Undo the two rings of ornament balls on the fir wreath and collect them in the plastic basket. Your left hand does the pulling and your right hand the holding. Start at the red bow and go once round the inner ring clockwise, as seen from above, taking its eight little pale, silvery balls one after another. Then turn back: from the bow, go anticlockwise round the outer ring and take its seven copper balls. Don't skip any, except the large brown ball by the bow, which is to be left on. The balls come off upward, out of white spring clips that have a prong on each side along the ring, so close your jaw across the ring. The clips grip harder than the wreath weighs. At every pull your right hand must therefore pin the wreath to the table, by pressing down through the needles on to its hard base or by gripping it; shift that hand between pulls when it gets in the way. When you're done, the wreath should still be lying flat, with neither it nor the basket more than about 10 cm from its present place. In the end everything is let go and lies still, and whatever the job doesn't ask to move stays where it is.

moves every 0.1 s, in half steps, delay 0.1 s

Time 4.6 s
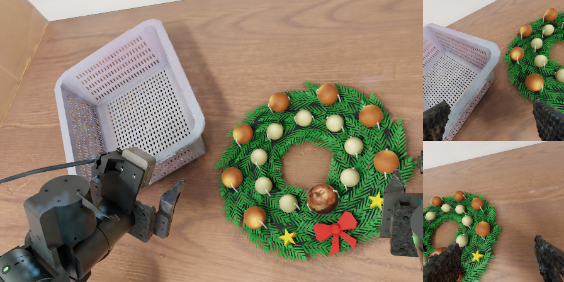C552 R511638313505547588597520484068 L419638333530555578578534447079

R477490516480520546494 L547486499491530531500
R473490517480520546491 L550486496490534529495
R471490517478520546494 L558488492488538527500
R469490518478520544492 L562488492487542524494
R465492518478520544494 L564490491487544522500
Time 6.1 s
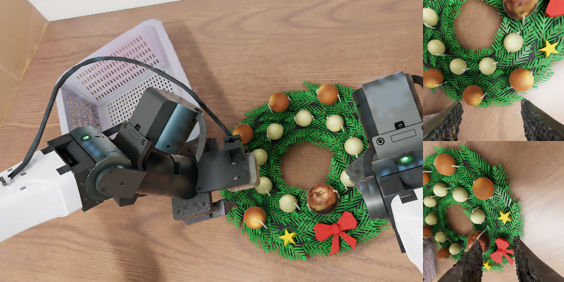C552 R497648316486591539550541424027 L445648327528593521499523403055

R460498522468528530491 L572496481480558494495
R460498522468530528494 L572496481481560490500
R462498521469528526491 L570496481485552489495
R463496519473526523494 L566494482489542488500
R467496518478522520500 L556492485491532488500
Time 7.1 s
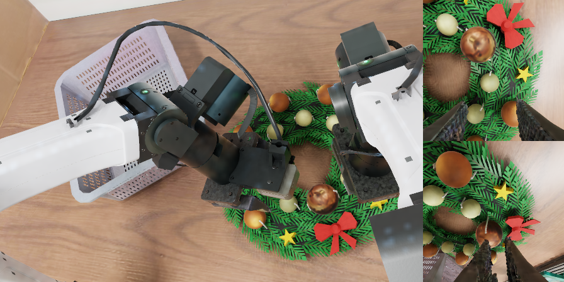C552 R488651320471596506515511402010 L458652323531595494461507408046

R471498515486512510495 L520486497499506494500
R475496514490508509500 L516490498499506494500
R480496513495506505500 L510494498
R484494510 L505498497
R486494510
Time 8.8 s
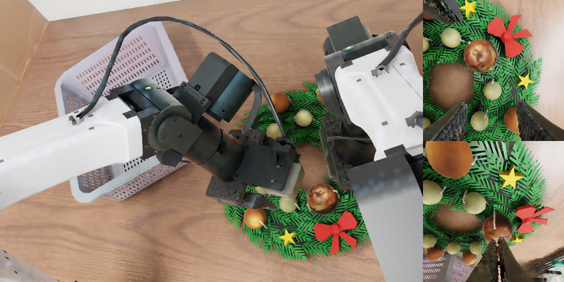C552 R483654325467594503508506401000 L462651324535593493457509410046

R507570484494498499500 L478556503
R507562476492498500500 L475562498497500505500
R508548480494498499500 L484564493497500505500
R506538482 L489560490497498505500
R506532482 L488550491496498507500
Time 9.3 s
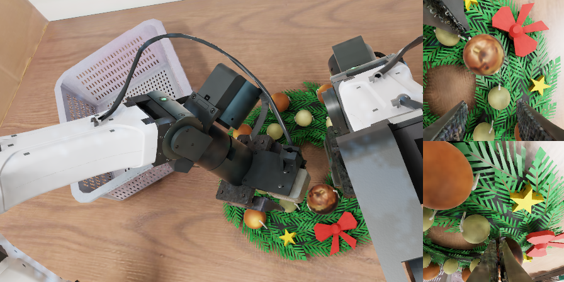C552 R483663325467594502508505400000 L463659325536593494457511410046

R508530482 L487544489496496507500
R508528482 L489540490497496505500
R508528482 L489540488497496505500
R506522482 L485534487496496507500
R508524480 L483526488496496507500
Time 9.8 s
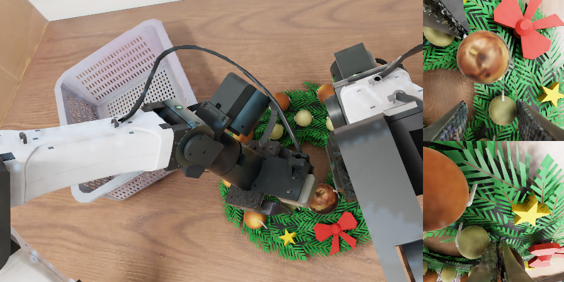C552 R483666325467594501508504400000 L464664325536593493456510411046

R509524479 L483520490497496505500
R511526477 L483518490497496505500
R513526476 L483518490497496505500
R513524478 L486512493497496505500
R511524479 L493506497
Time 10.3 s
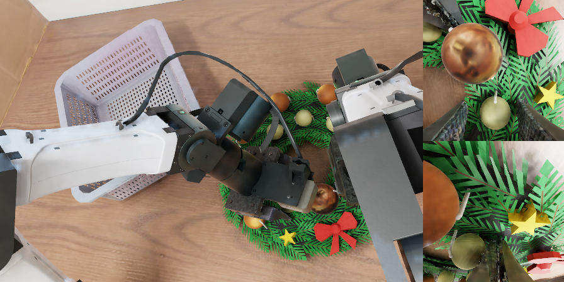C552 R483668324467594501508504400000 L462666324534594492457508410046

R510520481 L496504499
R510516481 L496504499
R510516481
R510516481
R510516481
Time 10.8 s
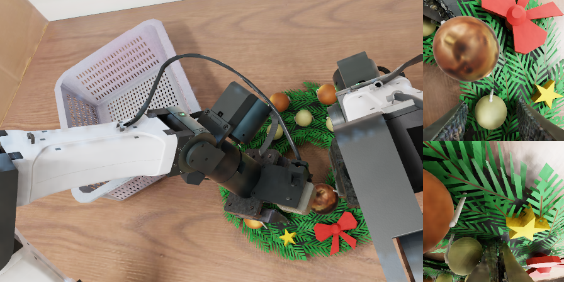C552 R483669324467594501509504400000 L461667324533594492458507410046

R510516481
R508514482
R510514483
R510514483
R510514483
R510514483
R510514483
R510514483
R512516481 L500500500500500500495
R512518481495500495500 L500500500500500500495
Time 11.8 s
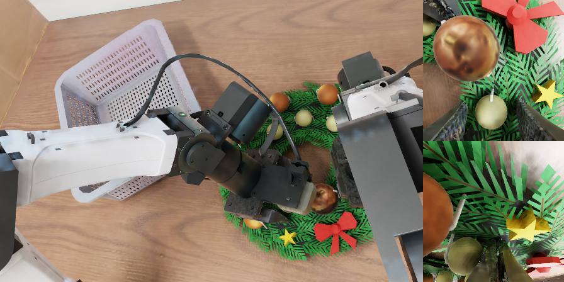C552 R483669324465593502509505401000 L461667324533594492458507410045

R512520481495500495500 L500500500500500500490
R513522478495500495500 L500502500500500500490
R513522478495500495500 L500500500500500500490
R513522478494500493500 L498500500500500500490
R513522478494500493500 L504494501500500500490
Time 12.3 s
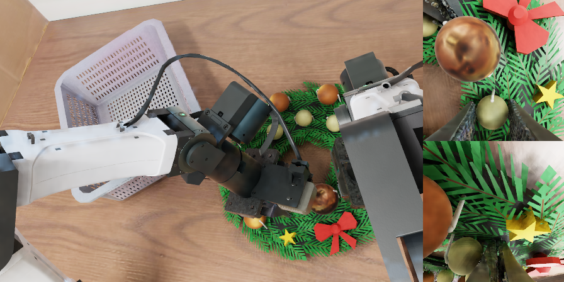C552 R483669324463593502508506401000 L462667324534594493458508410029

R513522478494500493500 L509486502500500500490
R513522478494500491500 L509470502500500500495
R513522478494500491500 L509456504500500500495
R514522480494500491500 L512454505501500498495
R514522480494500491500 L515450511504500493505
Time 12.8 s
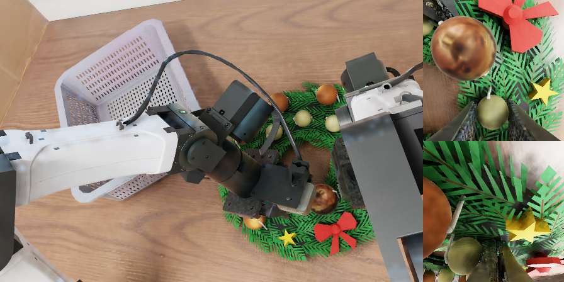C552 R483669324463593503508506401000 L461666323530595490457504410028

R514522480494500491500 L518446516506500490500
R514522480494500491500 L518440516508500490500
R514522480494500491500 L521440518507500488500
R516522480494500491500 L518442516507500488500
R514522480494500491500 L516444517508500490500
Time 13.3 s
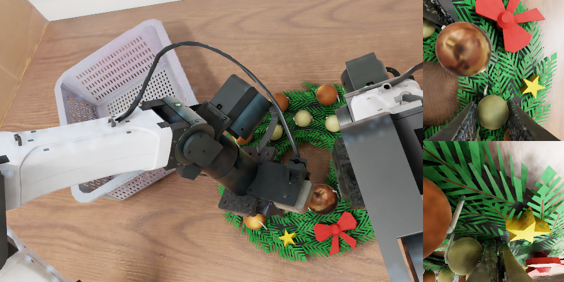C552 R483669324463593503508506401000 L460662322529595489457503410028

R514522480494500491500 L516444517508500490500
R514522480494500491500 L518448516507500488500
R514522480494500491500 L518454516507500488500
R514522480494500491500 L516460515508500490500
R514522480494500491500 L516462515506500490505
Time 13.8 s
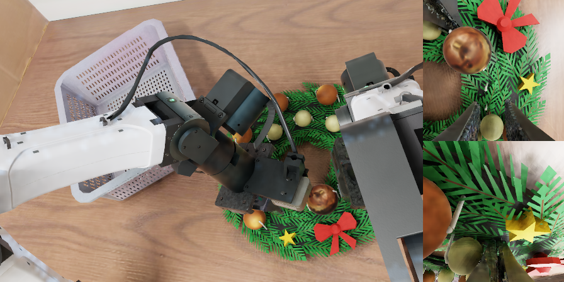C552 R483669324463593503508506401000 L460660322529595490457503410023

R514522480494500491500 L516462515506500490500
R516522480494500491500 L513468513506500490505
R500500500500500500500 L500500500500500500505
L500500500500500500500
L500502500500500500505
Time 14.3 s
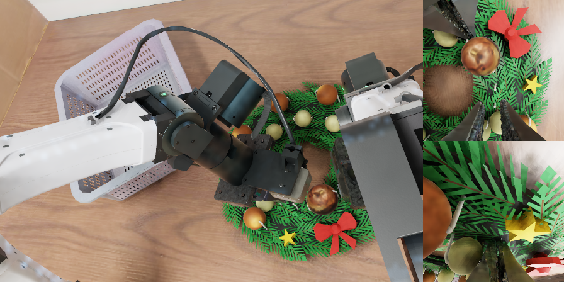C552 R483669324463593503508506401000 L462656324533594492457508410014

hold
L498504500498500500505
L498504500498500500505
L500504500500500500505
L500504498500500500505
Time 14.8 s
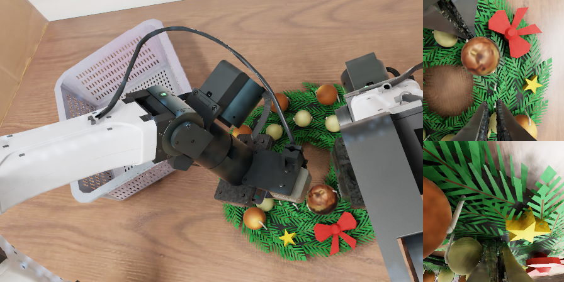C552 R483669324463593503508506401000 L462656324533594492457508410005

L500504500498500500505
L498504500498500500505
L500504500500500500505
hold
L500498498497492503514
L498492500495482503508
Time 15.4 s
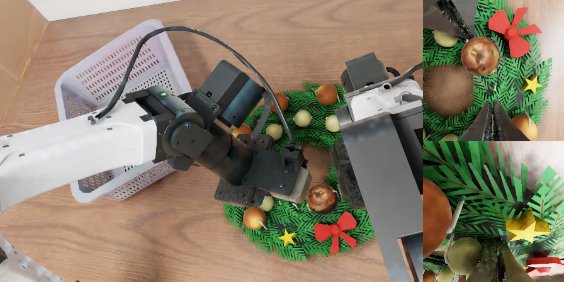C552 R483669324463593503508506401000 L462656324533594492458508410006

L498484500493468504507
L499476502491456504500
L499470504491448504511
L499464506493444504509
L495466505493442504512
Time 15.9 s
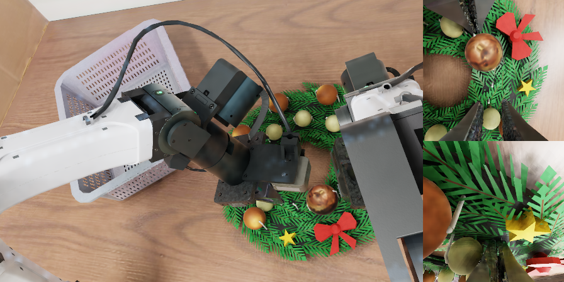C552 R483669324463593503508506401000 L461654323532594493476500403018

L491470506491440504508
L485476506491440504511
L481484507491440506508
L475492506491440506509
L468504505489440507506
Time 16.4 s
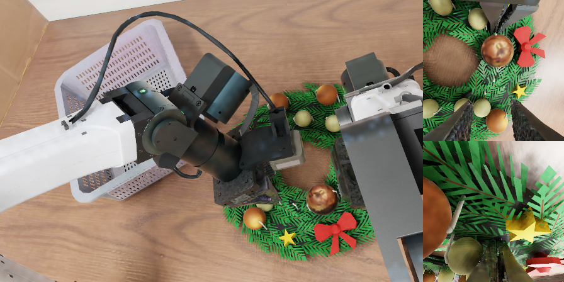C552 R483669324463593503508506401000 L460649324533594497510494401037

L464514502489438507500
L463520500487438507500
L464522504489438507500
L465522506489438505500
L462522505489438505500
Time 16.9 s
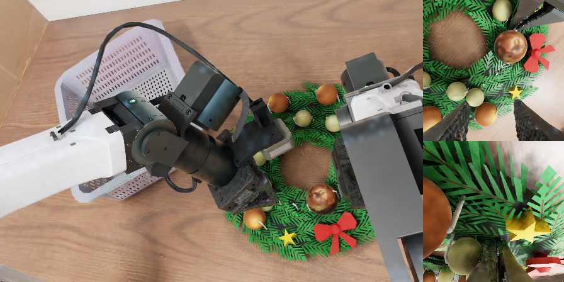C552 R483669324463593503508506401000 L457650323533595501545486412041

L462522505489436505500
L468518505493452506500
L470516505493456506500
L470518505495456505500
L470518505495458505500
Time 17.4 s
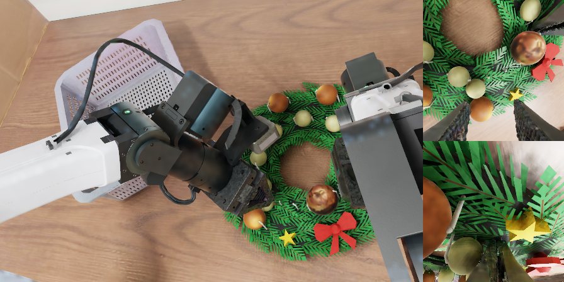C552 R483669324463593503508506401000 L454652323532595504566480428041

L466516504495462505500
L466516506497466505500
L466514506499472504500
L474512504499480504500
L478512503501486506500
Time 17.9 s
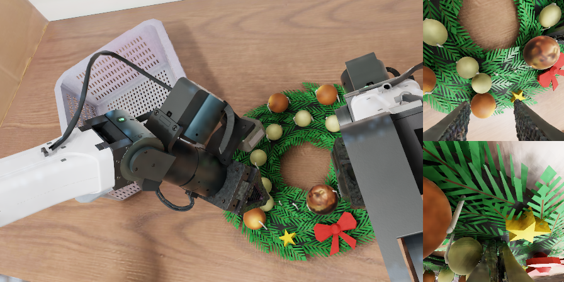C552 R483669324463593503508506401000 L451653324532595506578477441041

L480510503501490506500
L480510503501492506500
L482510500501494506500
L482510500501494506500
L486508501503494505500
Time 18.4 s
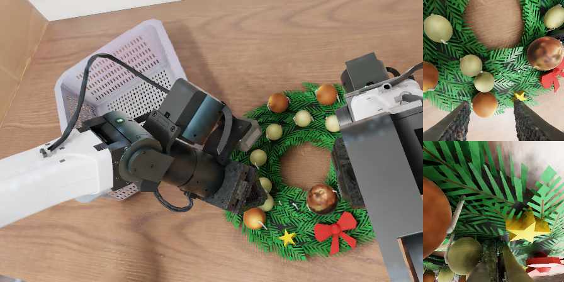C552 R483669324463593503508506401000 L450654324531595506580477444041

L490506502503496503500
L495502503
hold
hold
hold
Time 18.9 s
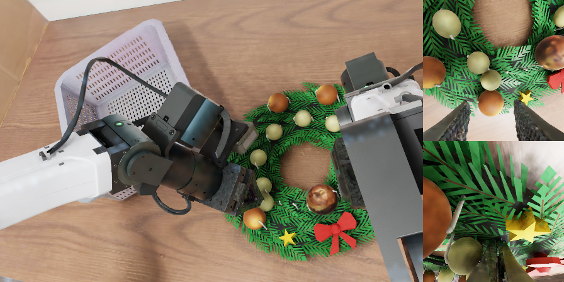C552 R483669324463593503508506401000 L449655324529595508581480446041

hold
L505518503
L510534506
L507538503
L503546497493500506500
L503544495494500508500
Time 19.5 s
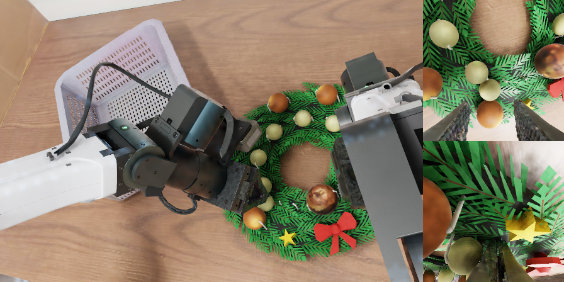C552 R483669324463593503508506401000 L451657326532594510581479445041

L503542495493500506500
L503538493495500505500
L501530494495502505500
L501530494493502506500
L503532493495502505500
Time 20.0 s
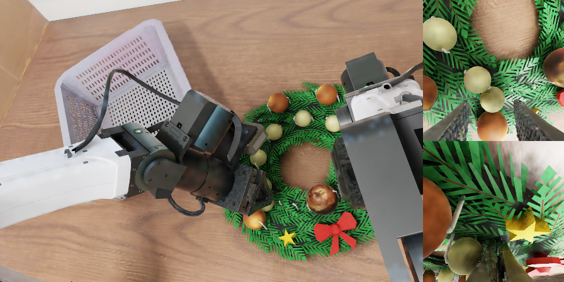C552 R483669324463593503508506401000 L451661327531594510582479446041

L504534493495502505500
L502532491495502505500
L500528490493502506500
L500522490495502505500
L500520490495502505500
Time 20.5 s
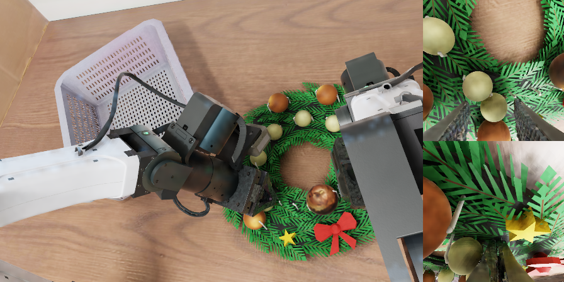C552 R483669324463593503508506401000 L452664327531594510582479446041

L500520490495502505500
L500520490495502505500
L500518490495502505500
L502514489497502505500
L503508493
L501504496
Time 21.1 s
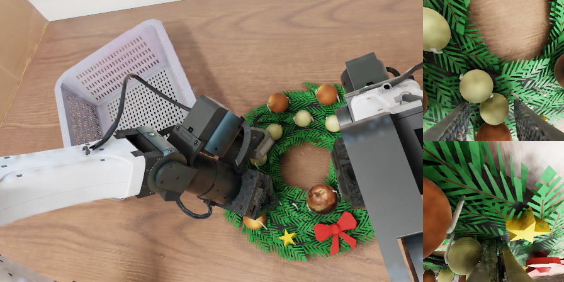C552 R483669324463593503508506401000 L452666326529595509582480446041

hold
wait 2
L501500498500500500495
L503500497500500500495
L503500497500500498490
L502500500500500500490
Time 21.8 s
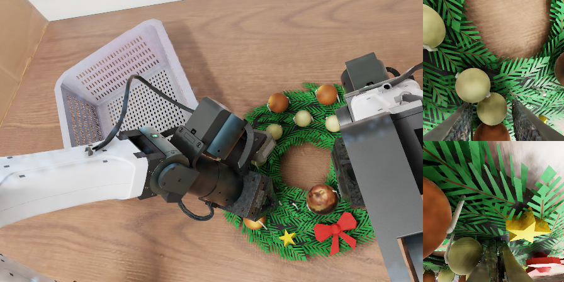C552 R483669324463593503508506401000 L452666326529595509582480446035

L500500500498500500490
L500500500498500500490
L500492500500500500490
L498484499500500500495
L493468497500500500495
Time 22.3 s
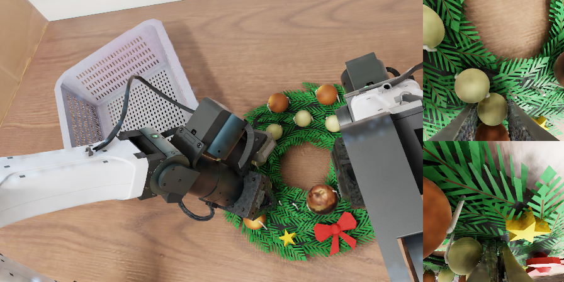C552 R483669324463593503508506401000 L452666326529595509582480446027

L491450498500500498495
L490426500501500496505
L498406509506500492500
L506422515508502490500
L511446520510502489500
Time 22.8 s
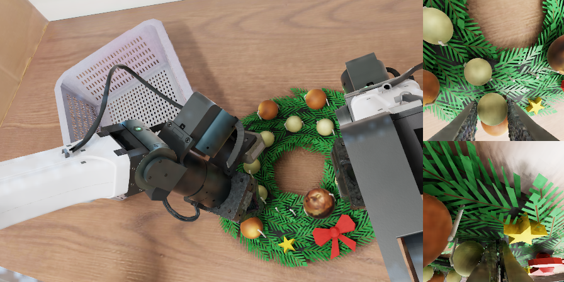C552 R483669323462592503508506401000 L448658322525597505583482447027

L513462520508502490500
L510466516506502492500
L510466516506502490500
L510466518508502490500
L511472514506502490500
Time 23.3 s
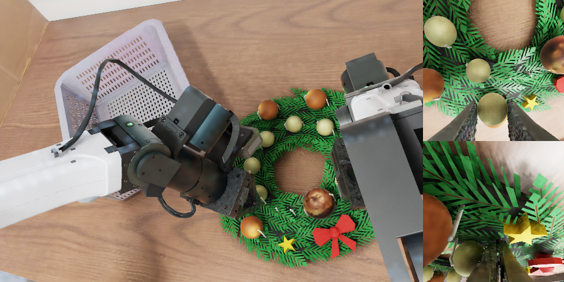C552 R483669323462592503508506401000 L448657323526596506583482447027

L510482508504502493500
L504492501
hold
hold
hold
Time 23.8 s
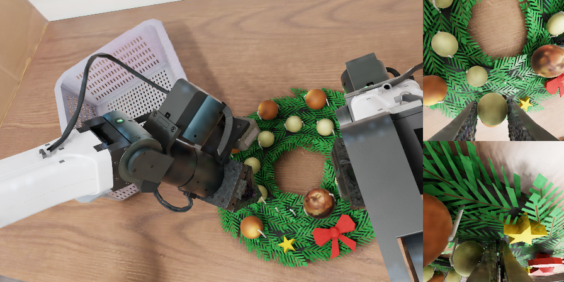C552 R483669323462592503508506401000 L450653325529595509581480445027

hold
hold
R495488512 L488488511499494502500
R487474522 L476474520497490503500
R487456524 L463458535495484503500
R484438526505500505500 L459448545495480503500
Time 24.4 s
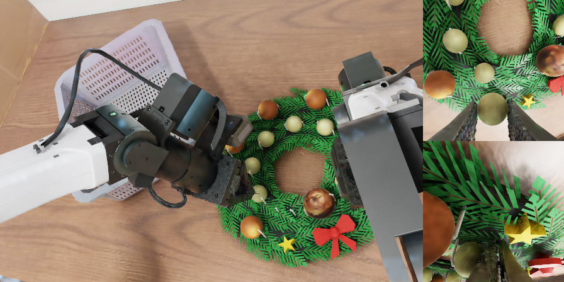C552 R484668324465594501509504401000 L446651326527596507584480450027

R481416523506500509500 L456450549495480503500
R480398521509500512500 L454454550495480503500
R479394525515498513500 L450464551495480503500
R478398530520496514500 L446472552493480506500
R476420522520492514500 L445484552491478506500
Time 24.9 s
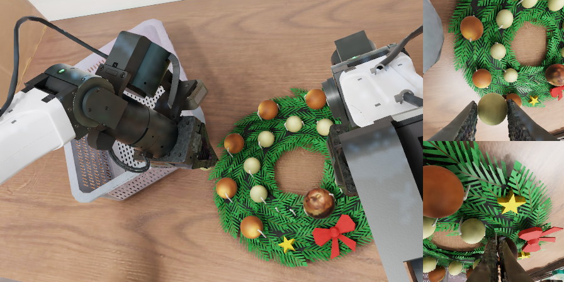C552 R485659323468595497509500400000 L435640337524597508592481466027

R476438512518488514500 L443492555490478509500
R476472510515488513500 L441504555488480509500
R474498510515488513500 L441508555490480509500
R474500504511490512500 L439522555490480509500
R476492495505492511500 L438530552488478509500
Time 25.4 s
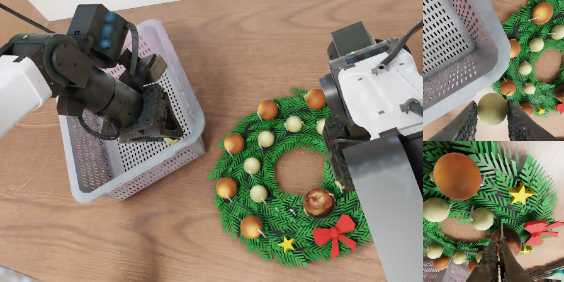C552 R484657324468595502513506401000 L423636349520598509597482483027

R477484499505494513500 L440546549488478511500
R478482503505496513500 L441556545488478511500
R478480501505496513500 L450570541490476511500
R478478503505496513500 L456580539491474512500
R480480503505496511500 L465592525489472513500
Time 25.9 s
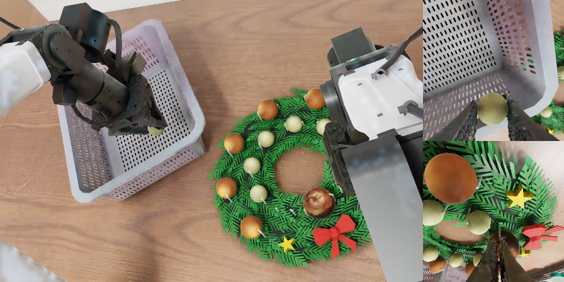C552 R484658324468595502514507401000 L412644360516598508599484499027

R482480502504496509500 L467604510485470514500
R486482503504498507500 L471612492483472514500
R491486504503498505500 L475612481482476512500
R495492505 L480592478484482512500
R499496504 L484574475484486510500
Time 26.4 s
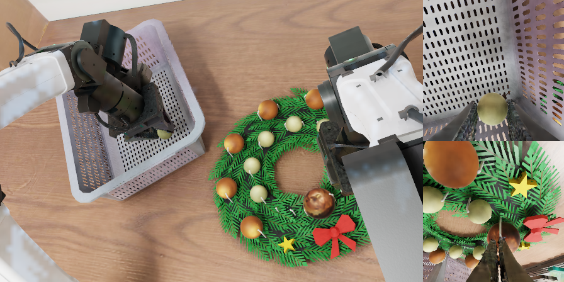C552 R482656324464593502516508402000 L409658365512599509598487512027

R501496504 L484562477486490510500
R501496504 L486554477487494507514
R501496504 L486546475487494507513
R501496504 L486530477487494507507
R501496504 L488518476487496507500
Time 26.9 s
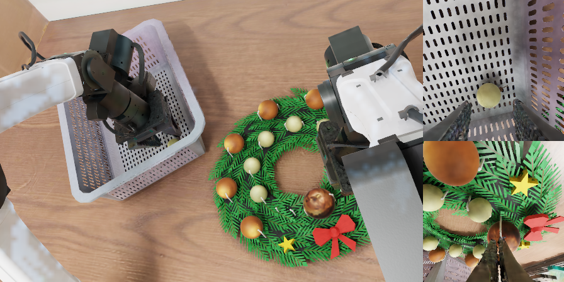C552 R481656324463593502516509402000 L409662365511599509598487515039

L489510478487496507500
L490504482489496507500
L490496492494496508500
L491490498497496507500
L492488502499496506500
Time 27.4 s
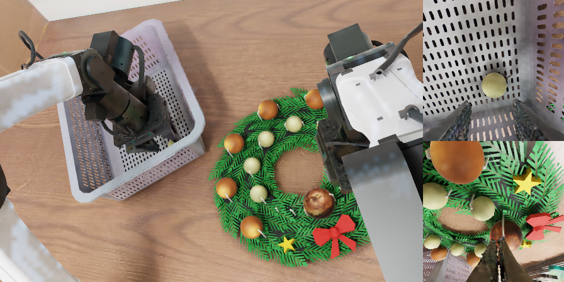C552 R481656324463593503516510402000 L408662362510599504598489516039

L492484502499496506500
L492484502501496506500
L493488504501496506500
L492492502501496506500
L492494502501496506500
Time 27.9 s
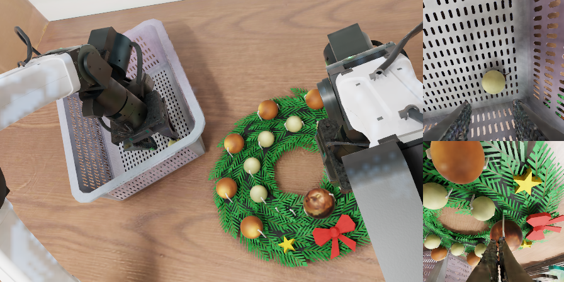C552 R481656325463593503516510402000 L408660363510599504598489516039

L492494500501496506500
L492494500499496506500
L494496499
L497498503
hold
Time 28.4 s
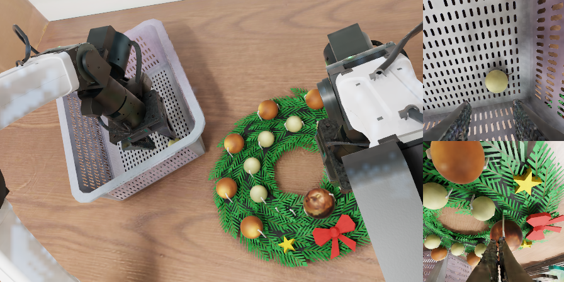C552 R481656325463593503516510402000 L407660363508600504598491517039

hold
hold
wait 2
L505482497500498500500
L509462494
L517440492502492501500
